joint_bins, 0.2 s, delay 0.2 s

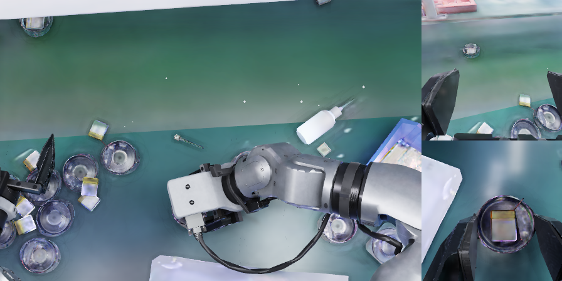R joints -77 -51 84 -15 48 25 32, 211 6 45, -14 60 -78, 98 22 0, 48. L joints -17 15 34 -49 15 74 -57, 300 215 148, 92 -25 -30, -25 -97 5, 80. Camera 101 -16 952, 22 -1 -98, -6 -100 0

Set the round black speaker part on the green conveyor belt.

126 134 122 148 138 135 126 134 128 128 128 128 128 128 128 255
